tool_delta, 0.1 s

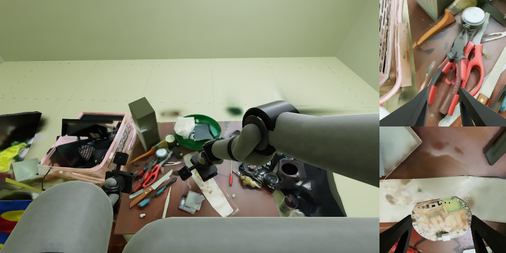R 53 731 417, -3 100 9, -50 -9 86, 65. L -246 685 381, 14 70 70, 98 1 -20, 34. Base. Camera 791, 0 72 69, 100 0 0

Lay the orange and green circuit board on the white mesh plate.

R480503501495497516495 L500500500500500500501 B500500500
